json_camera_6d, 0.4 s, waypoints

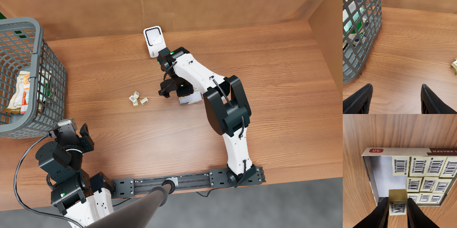R 68 -102 836, 27 25 93, -19 -93 30, 19. L -325 53 663, -23 -63 74, 96 -26 8, 51. Camera 824, -1 -32 -95
{"right": {"position": [0.068, -0.102, 0.836], "rotation": [-0.944, 0.258, 0.204, -0.190, -0.934, 0.301], "gripper": 0.019}, "left": {"position": [-0.325, 0.053, 0.663], "rotation": [-0.148, -0.727, -0.670, 0.961, -0.265, 0.075], "gripper": 0.051}}

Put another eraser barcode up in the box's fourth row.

{"right": {"position": [0.070, -0.098, 0.839], "rotation": [-0.946, 0.255, 0.202, -0.183, -0.930, 0.319], "gripper": 0.012}, "left": {"position": [-0.325, 0.053, 0.663], "rotation": [-0.148, -0.727, -0.670, 0.961, -0.265, 0.075], "gripper": 0.052}}
